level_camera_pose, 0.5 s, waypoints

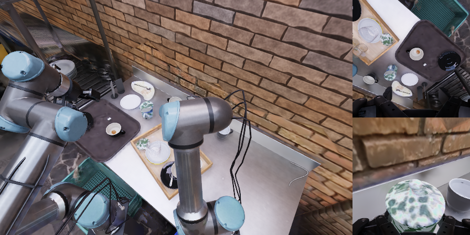R 179 885 705, 78 55 32, 38 0 -93, 79. L -364 526 506, 3 87 49, -100 2 3, 88. Camera 958, 0 79 62, 100 -1 0
R545721426578555532538500407079 L409632377503587549400502503088

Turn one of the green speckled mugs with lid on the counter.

R538717427545555571585500447039
